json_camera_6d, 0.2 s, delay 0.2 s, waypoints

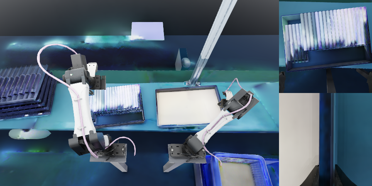R 599 84 1174, -21 9 97, 97 10 20, 13. L -232 -46 822, 2 5 100, 100 -2 -2, 90. Camera 1155, -2 -51 -86
{"right": {"position": [0.599, 0.084, 1.174], "rotation": [0.079, -0.991, 0.110, 0.974, 0.100, 0.204], "gripper": 0.013}, "left": {"position": [-0.232, -0.046, 0.822], "rotation": [-0.022, -0.998, 0.051, 1.000, -0.023, -0.021], "gripper": 0.090}}

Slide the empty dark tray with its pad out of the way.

{"right": {"position": [0.571, 0.078, 1.159], "rotation": [0.157, -0.980, 0.124, 0.926, 0.190, 0.326], "gripper": 0.000}, "left": {"position": [-0.232, -0.046, 0.822], "rotation": [-0.022, -0.998, 0.051, 1.000, -0.023, -0.021], "gripper": 0.090}}
